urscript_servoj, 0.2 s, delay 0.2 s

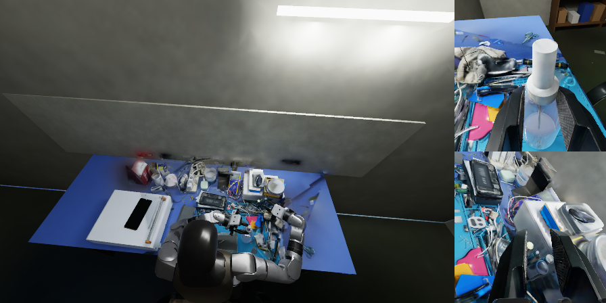R joints 3 -67 -24 16 40 -18 71, 271 -276 191, 65 69 -32, 74 -49 46, 20. L joints -58 13 -56 -6 -37 34 -33, 164 -184 131, -23 -92 -32, -97 25 0, 26. Camera -77 -67 1024, 64 -1 -77, 0 -100 2
servoj([0.0504, -1.1657, -0.4105, 0.2723, 0.7064, -0.3197, 1.2437]) # right
rq_move(193) # right
servoj([-1.0159, 0.2262, -0.9771, -0.1093, -0.6429, 0.5912, -0.5697]) # left
rq_move(174) # left

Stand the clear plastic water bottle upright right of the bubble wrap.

servoj([-1.0153, 0.2177, -0.9667, -0.1058, -0.6486, 0.5980, -0.5722]) # left
rq_move(52) # left
